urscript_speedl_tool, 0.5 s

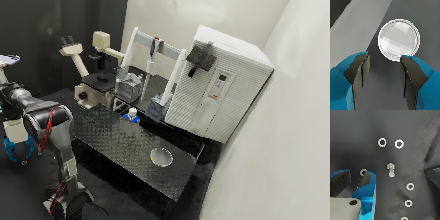R -417 740 536, -5 100 3, 74 2 67, 29. L -636 685 813, -1 95 30, 100 1 -1, 44. Camera 782, 15 54 83, 96 -27 0

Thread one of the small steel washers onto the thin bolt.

speedl(in_tool([-0.001, 0.000, 0.007, 0.00, -0.03, 0.00]), a=5) # right
rq_move(208) # right
speedl(in_tool([0.000, 0.000, 0.000, 0.00, 0.00, 0.00]), a=5) # left
rq_move(184) # left
